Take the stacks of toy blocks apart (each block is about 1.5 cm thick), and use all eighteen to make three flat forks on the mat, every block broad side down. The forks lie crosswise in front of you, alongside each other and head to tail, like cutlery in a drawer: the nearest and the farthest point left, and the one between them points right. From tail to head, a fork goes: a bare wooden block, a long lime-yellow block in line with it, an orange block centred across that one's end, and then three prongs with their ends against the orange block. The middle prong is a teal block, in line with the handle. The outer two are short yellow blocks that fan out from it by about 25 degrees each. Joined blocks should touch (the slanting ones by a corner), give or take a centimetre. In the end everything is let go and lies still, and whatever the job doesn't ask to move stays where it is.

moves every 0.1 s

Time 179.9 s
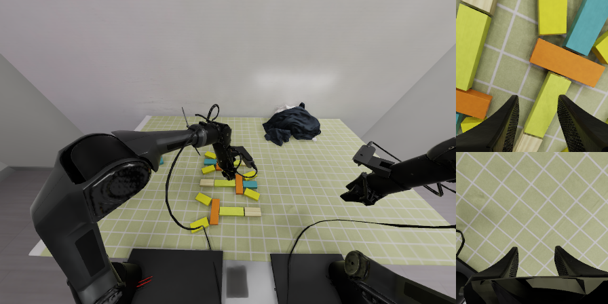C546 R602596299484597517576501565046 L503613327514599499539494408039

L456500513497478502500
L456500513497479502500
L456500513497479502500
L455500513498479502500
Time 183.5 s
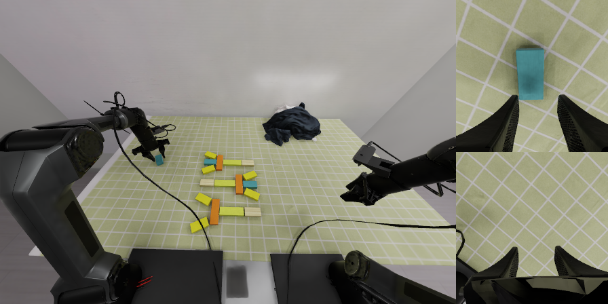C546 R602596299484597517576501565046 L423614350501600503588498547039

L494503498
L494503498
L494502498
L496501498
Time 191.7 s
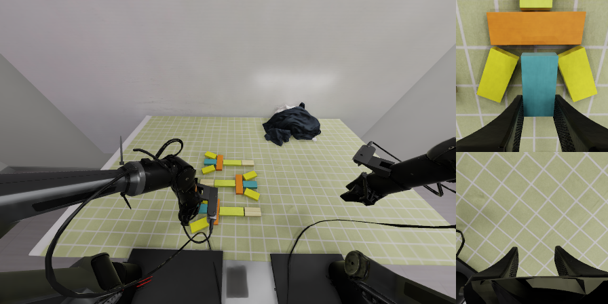C546 R602596299484597517576501565046 L475615292499600500498500400029

L501505500500501500490
L501509500
L501512500
L500513500
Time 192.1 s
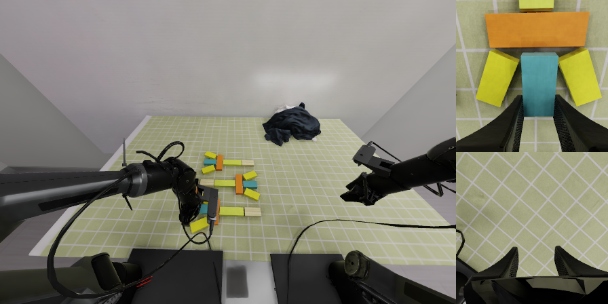C546 R602596299484597517576501565046 L475617292500600501497501400029

L500512499
L500511499
L501511499
L501511499
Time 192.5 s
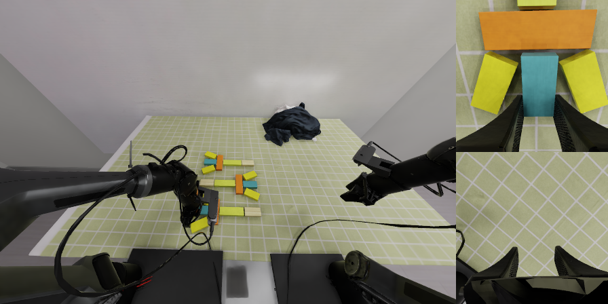C546 R602596299484597517576501565046 L475620292500600501497501400029

L501509499
L500506499
L500504499
L500503498
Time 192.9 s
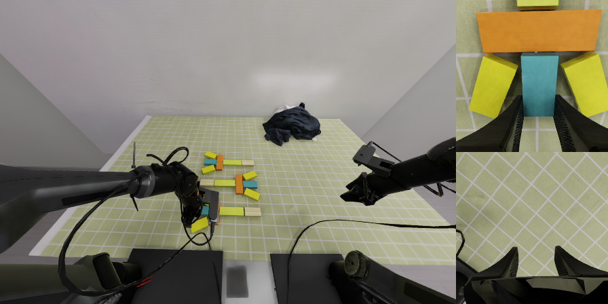C546 R602596299484597517576501565046 L475621292500600501497501400029

L499503498
L499503498
L500503499
hold
hold
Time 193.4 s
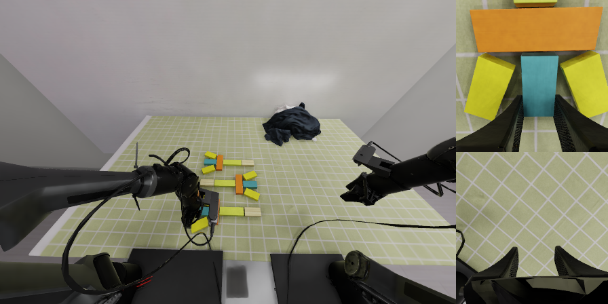C546 R602596299484597517576501565046 L475622292499600500497500400029

hold
hold
L500499500500499499514
L500499500500500499510
L500500500500500499508
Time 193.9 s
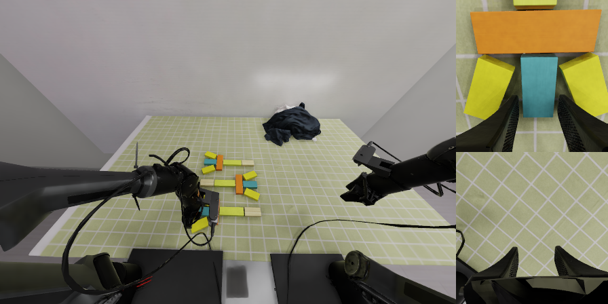C546 R602596299484597517576501565046 L475622292500600499497499400039

hold
hold
hold
L499493500
L500487501
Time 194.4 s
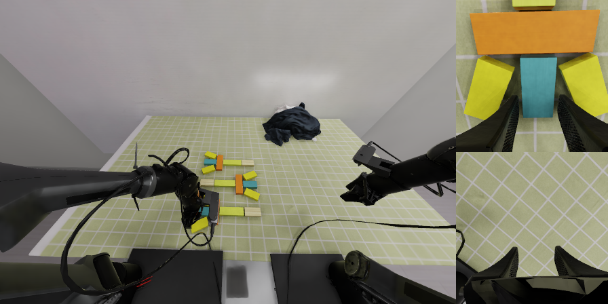C546 R602596299484597517576501565046 L476621292500600500496500400039

L500479501
L500474501
L497469502500498500500
L495466503501497499500
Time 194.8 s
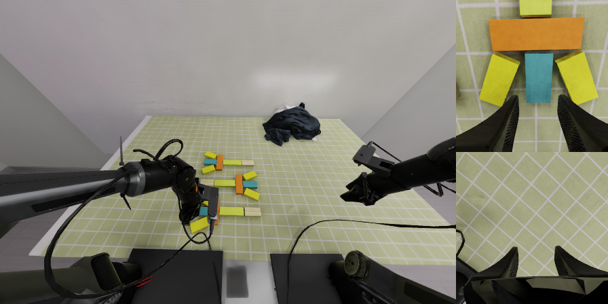C546 R602596299484597517576501565046 L476614292501600501497501400039

L491465506501495498500
L488466509501493497500
L484469512501493496500
L482471513501493496500
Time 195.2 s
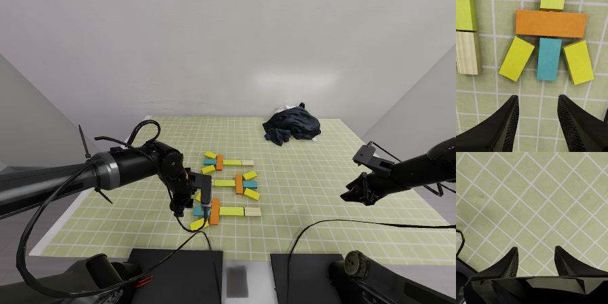C546 R602596299484597517576501565046 L472604296505600503505502400039

L479475515500494496500
L477478517500494496500
L476483518500494495500
L475485519501494495500
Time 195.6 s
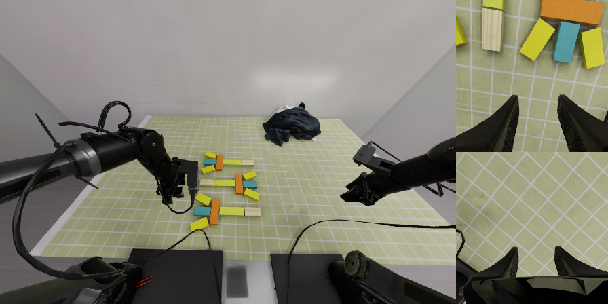C546 R602596299484597517576501565046 L464598302510599504514502401039

L475488520501494495500
L476491519501495496500
L484494513500497497500
L486498511499497497500
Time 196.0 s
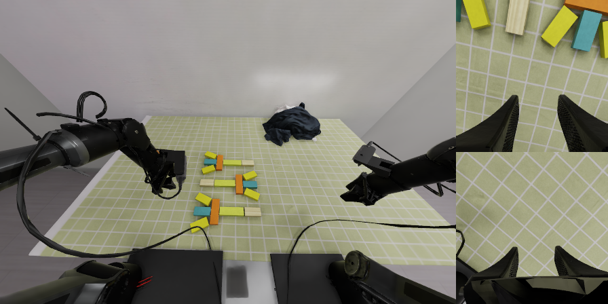C546 R602596299484597517576501565046 L456596308514599507520504402039

L488499510499496497500
L490499508499497497500
L492499507499496496500
L493499507499496496500
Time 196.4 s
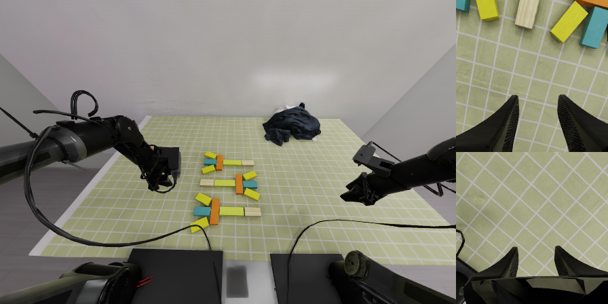C546 R602596299484597517576501565046 L453596310517598507525503403039

L494499506499496497500
L495499506500496497500
L495499506500496496500
L496499505500497497500
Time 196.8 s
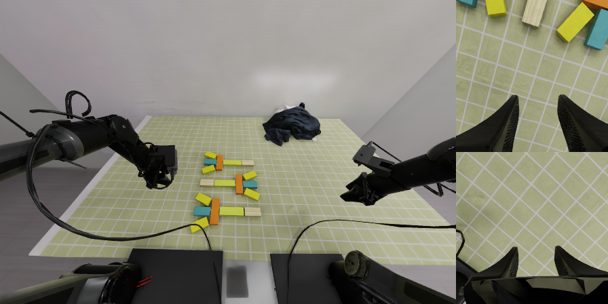C546 R602596299484597517576501565046 L451596312520598508529501404039

L496500505500497497500
L495501506500497497500
L496501505499498498500
L498500503
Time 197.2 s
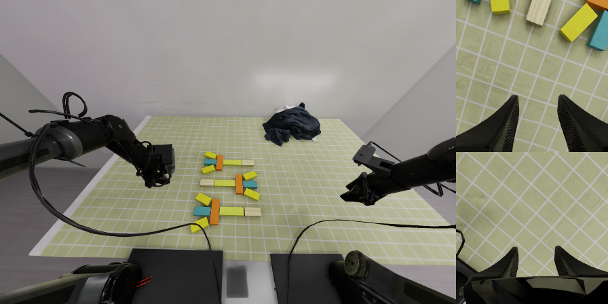C546 R602596299484597517576501565046 L450597312522597507532500405039

L500499503
L500498503
L500498503
L500498503
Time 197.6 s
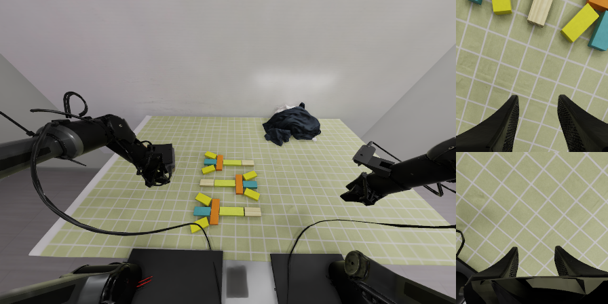C546 R602596299484597517576501565046 L449597313522597508532500405039

L500499502
hold
hold
hold
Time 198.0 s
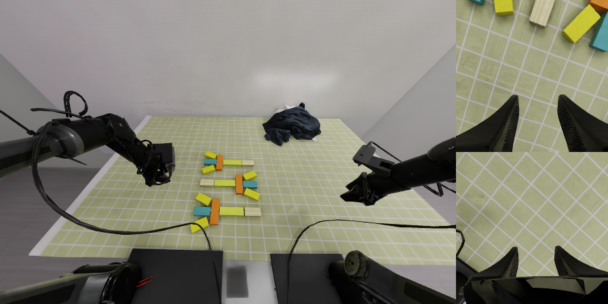C546 R602596299484597517576501565046 L449596314523597508532500405039

hold
hold
hold
hold
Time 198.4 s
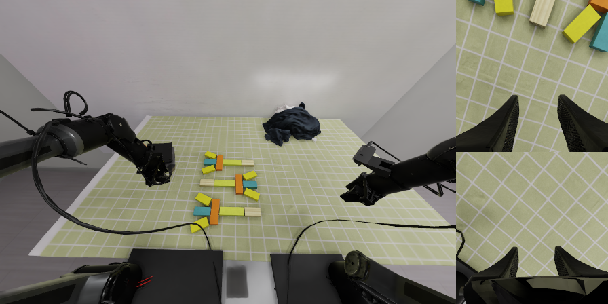C546 R602596299484597517576501565046 L449596314523597508532500405039

hold
hold
hold
hold
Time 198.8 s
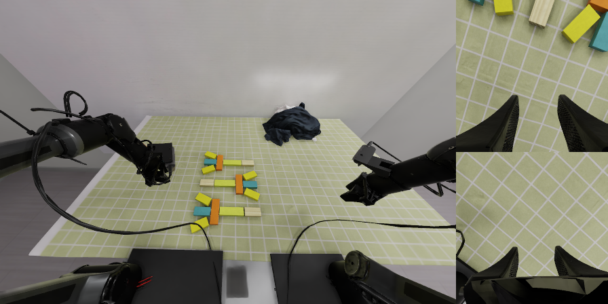C546 R602596299484597517576501565046 L449596313523597508532500405039

hold
hold
hold
hold
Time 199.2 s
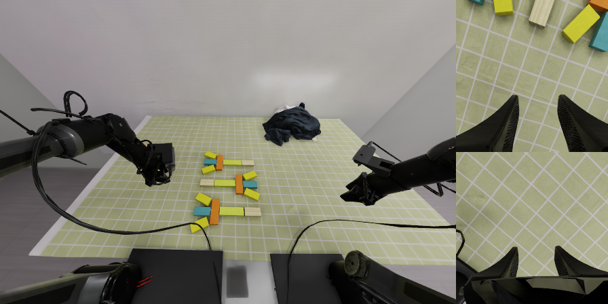C546 R602596299484597517576501565046 L449596313523597508532500405039

done
